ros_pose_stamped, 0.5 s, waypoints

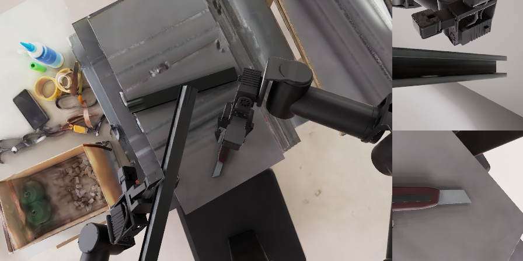R 367 -73 243, -48 37 -80, 62 79 -1, 42. L 339 103 405, 38 -81 45, 41 59 70, 37. Camera 395 -21 1116, 3 3 -100, -35 -94 -4
right_pose: {position: {x: 0.3671, y: -0.0735, z: 0.2428}, orientation: {x: -0.312, y: -0.896, z: -0.100, w: 0.300}}
right_gripper: {position: 0.0416}
left_pose: {position: {x: 0.3391, y: 0.1034, z: 0.4045}, orientation: {x: 0.445, y: 0.276, z: -0.096, w: 0.847}}
left_gripper: {position: 0.0369}

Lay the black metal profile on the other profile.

right_pose: {position: {x: 0.3765, y: -0.0770, z: 0.3028}, orientation: {x: -0.312, y: -0.895, z: -0.100, w: 0.302}}
right_gripper: {position: 0.0419}
left_pose: {position: {x: 0.3387, y: 0.1031, z: 0.4040}, orientation: {x: 0.444, y: 0.276, z: -0.097, w: 0.847}}
left_gripper: {position: 0.0246}
